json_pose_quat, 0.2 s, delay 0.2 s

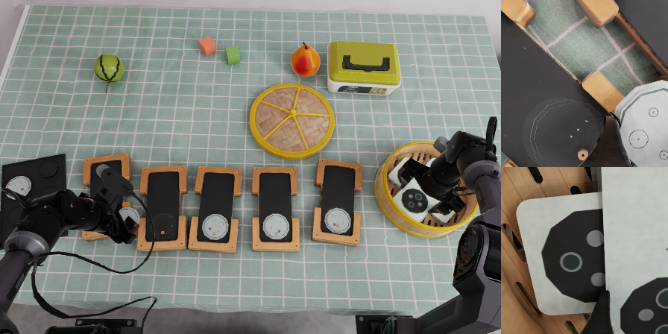R 304 -399 41, -1 1 -100, -75 -67 0, 73. L 244 263 62, 21 -19 -96, -62 -78 2, 53. Camera 9 -4 872, 40 -1 -91, -1 -100 1
{"right": {"position": [0.304, -0.399, 0.041], "rotation": [0.003, -0.913, 0.409, 0.005], "gripper": 0.073}, "left": {"position": [0.244, 0.263, 0.062], "rotation": [0.057, 0.934, -0.326, 0.134], "gripper": 0.053}}

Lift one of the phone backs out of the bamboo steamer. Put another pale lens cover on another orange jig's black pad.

{"right": {"position": [0.305, -0.399, 0.037], "gripper": 0.062}, "left": {"position": [0.243, 0.219, 0.065], "rotation": [0.050, 0.932, -0.329, 0.141], "gripper": 0.040}}
